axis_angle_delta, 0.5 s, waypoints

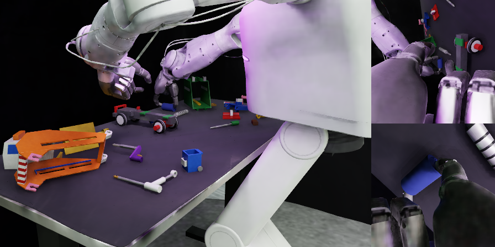R 646 -248 32, 0 -50 -87, -100 0 0, 56, tips -45 -62 203, -44 -130 201, -18 -75 99, 1 -78 91, 19 -87 80. L 433 157 182, -39 -81 -45, 74 1 -67, 28, tips -43 78 197, -42 113 197, -17 75 101, 3 76 93, 21 82 84. Camera -227 922 338, 54 -80 -26, -83 -56 0

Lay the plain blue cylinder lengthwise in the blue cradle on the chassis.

right position: -0.5 1.0 2.3; rotation: 1.00 -0.02 -0.02 2.5; gripper: 1.4; thumb: 0.0 0.1 0.0; index: 0.0 0.1 0.0
left gripper: 3.0; thumb: 0.0 0.1 0.0; index: 0.0 -0.1 0.0
